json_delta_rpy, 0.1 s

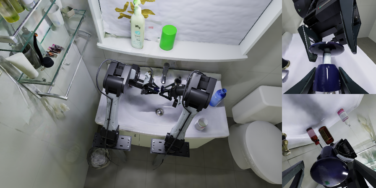R 321 -108 180, 13 89 -45, -79 36 50, 79. L 331 -66 170, -16 -96 -23, -99 16 0, 35. Camera -174 -3 1031, 48 3 -88, 10 -100 2

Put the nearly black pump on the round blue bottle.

{"right": {"position": {"x": 0.0, "y": 0.2, "z": -0.3}, "rotation": {"roll": -0.1, "pitch": 0.0, "yaw": 0.2}, "grip": 0.81}, "left": {"grip": 0.00}}
